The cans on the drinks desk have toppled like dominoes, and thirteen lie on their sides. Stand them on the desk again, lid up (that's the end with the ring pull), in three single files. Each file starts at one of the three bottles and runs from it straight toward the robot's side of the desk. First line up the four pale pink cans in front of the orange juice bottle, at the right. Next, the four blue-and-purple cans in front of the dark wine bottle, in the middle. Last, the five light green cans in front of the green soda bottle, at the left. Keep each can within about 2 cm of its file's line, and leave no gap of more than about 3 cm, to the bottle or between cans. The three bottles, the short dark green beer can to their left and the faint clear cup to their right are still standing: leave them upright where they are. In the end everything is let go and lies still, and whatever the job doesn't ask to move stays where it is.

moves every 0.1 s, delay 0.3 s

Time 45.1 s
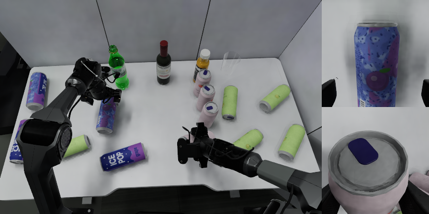C562 R528693316478586546500453588057 L443697356500600502600500494096

R507479510506514526490
R507479510506514527490
R507480511506514526490
R508480511505514527490
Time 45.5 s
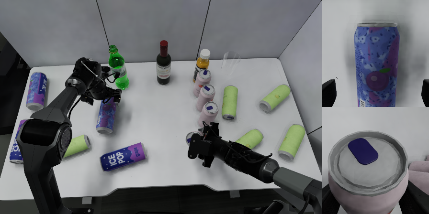C562 R533691317468579552527455585057 L443697356500600502600500494096

R508480512504515527490
R507481511504513527490
R505484511503512527490
R506486511503512527490
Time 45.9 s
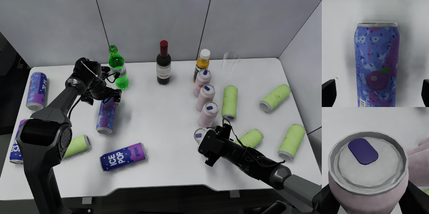C562 R537690319462572559549461578057 L443697356500600502600500494096

R505488512502512527490
R504491513502511527490
R500495514502508525490
R497496515503506521490
